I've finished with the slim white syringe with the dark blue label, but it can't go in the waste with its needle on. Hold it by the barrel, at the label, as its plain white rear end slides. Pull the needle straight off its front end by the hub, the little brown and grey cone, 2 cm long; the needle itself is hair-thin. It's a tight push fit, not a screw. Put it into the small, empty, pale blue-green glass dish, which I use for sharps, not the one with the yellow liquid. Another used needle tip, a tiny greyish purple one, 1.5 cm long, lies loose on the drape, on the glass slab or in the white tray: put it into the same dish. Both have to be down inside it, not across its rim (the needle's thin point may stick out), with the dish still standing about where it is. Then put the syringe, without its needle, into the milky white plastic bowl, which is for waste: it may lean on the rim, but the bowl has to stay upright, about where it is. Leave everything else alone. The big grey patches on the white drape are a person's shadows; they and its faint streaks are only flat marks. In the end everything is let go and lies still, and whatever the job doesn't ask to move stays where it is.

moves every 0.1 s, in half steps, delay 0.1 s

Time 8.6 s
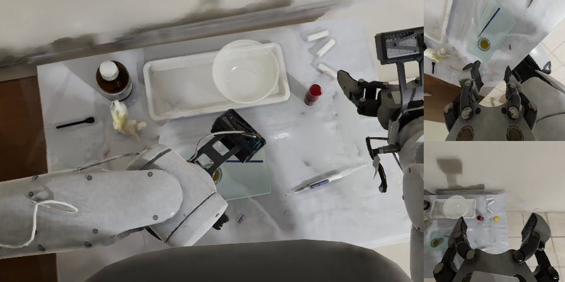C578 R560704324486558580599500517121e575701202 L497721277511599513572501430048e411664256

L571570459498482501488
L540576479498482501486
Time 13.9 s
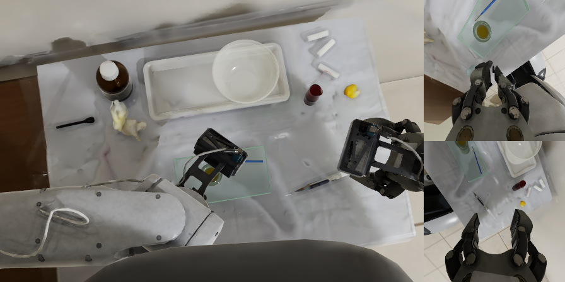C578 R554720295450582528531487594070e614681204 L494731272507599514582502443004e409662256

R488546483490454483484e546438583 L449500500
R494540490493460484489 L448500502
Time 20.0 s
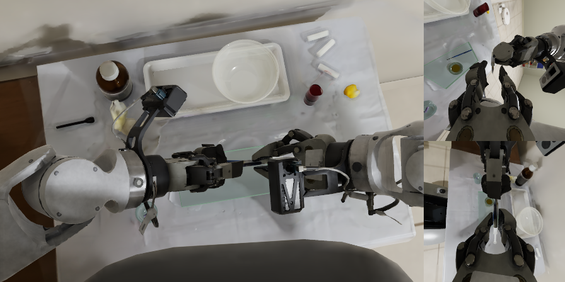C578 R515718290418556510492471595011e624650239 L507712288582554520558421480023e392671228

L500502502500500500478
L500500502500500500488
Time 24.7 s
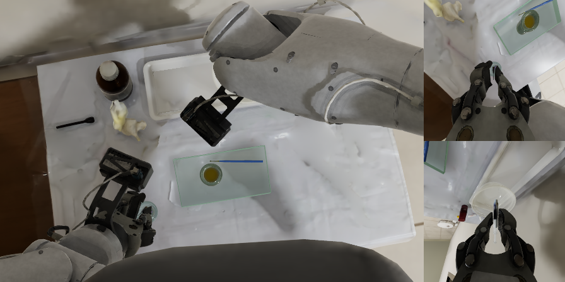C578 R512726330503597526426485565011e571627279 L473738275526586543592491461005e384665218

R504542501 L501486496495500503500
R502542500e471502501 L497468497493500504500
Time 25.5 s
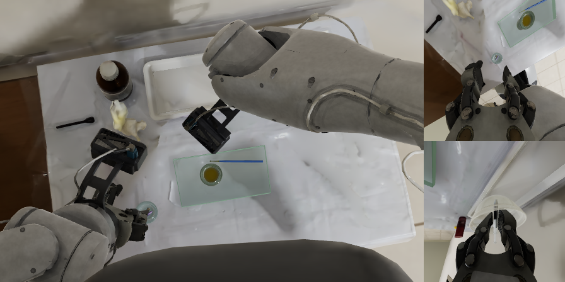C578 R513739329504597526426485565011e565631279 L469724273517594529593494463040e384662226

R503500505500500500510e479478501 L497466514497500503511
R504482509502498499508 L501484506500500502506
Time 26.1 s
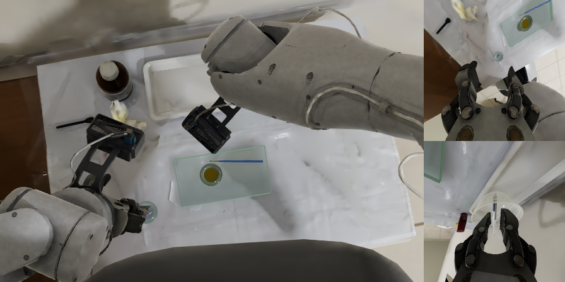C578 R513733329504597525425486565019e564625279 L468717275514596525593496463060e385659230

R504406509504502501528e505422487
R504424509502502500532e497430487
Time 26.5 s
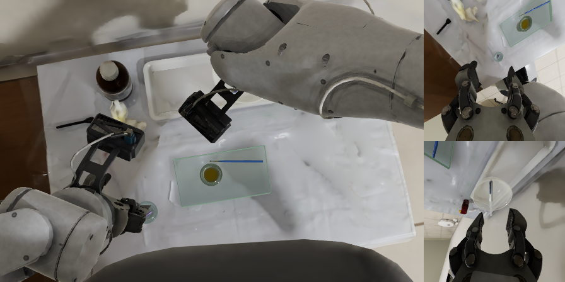C578 R512718330503597525426486565054e566614277 L468717275514596525593496463060e384659231

R505490505
R505498503
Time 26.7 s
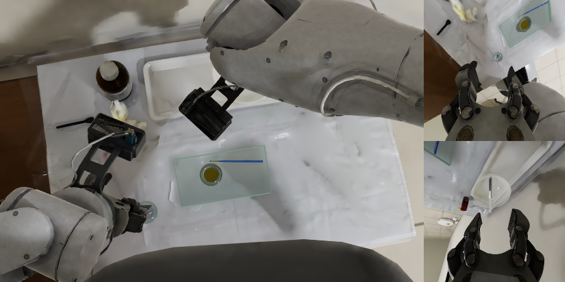C578 R512716330504597526425486565060e566612277 L468717275514596525593496463060e384658231

R505498505
R505498505
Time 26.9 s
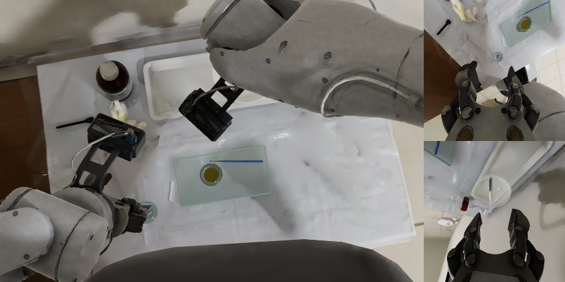C578 R513716330504597526425486565060e566612277 L468717275514596525593496463060e384658231

R503498503
hold
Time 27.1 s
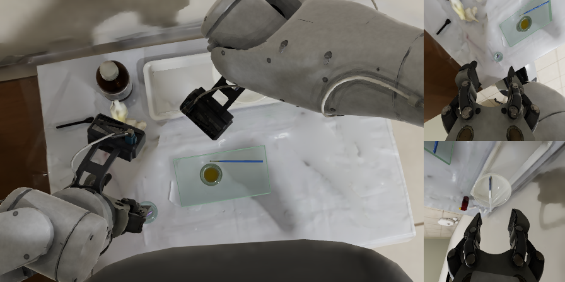C578 R513716330504596526425485565060e566611277 L468717275514596525593496463060e384658231

hold
hold
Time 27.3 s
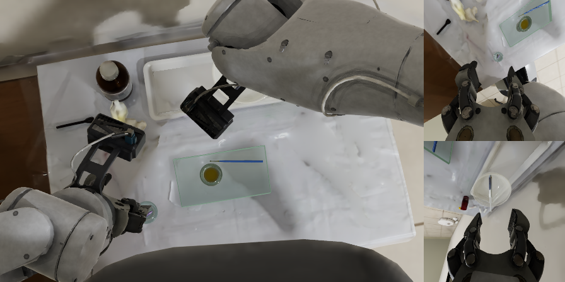C578 R513716330504596526426485565060e565611277 L468717275514596525593496463060e384658231

hold
hold
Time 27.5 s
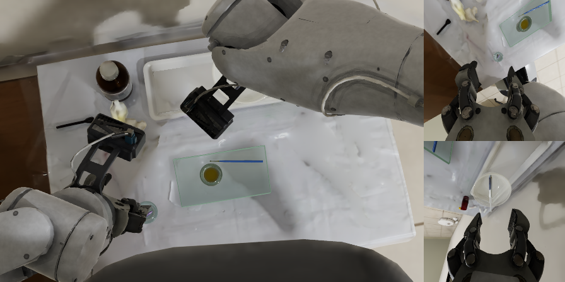C578 R513716330504596526426485565060e565611277 L468717275514596525593496463060e384658231

hold
hold
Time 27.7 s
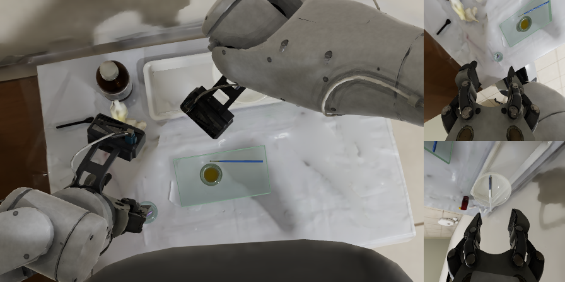C578 R513716330504596526426485565060e565611277 L468717275514596525593496463060e384658232

hold
hold
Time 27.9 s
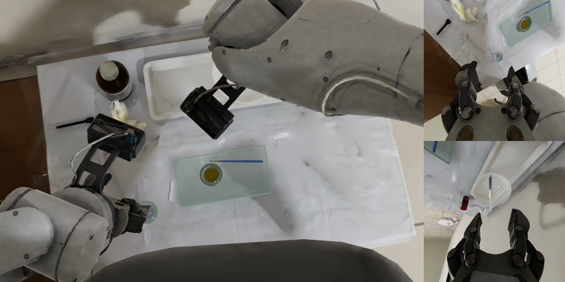C578 R513716330504596526426485565060e565611277 L468717275514596525593496463060e384658232

hold
hold
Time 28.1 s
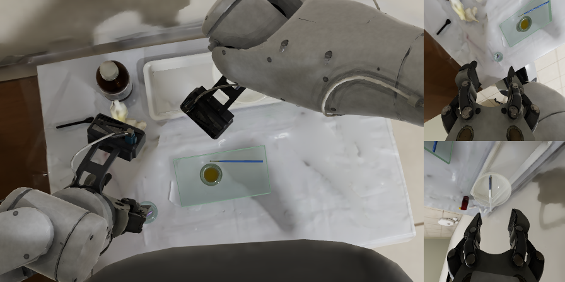C578 R513716330504596526426485565060e565611277 L468717275514596525593496463060e384658232

hold
hold
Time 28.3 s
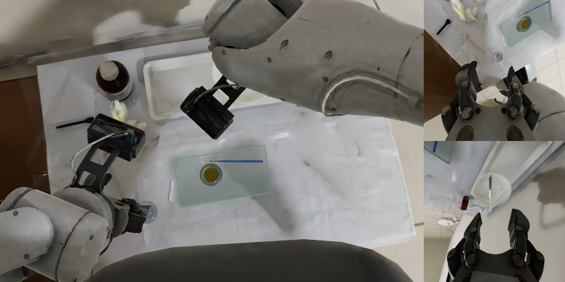C578 R513716330504596526426485565060e565611277 L468717275514596525593496463060e384658232

hold
hold
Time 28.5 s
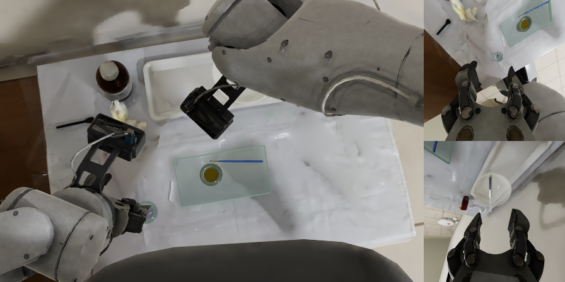C578 R513716330504596526426485565060e565611277 L468717275514596525593496463060e384658232

done
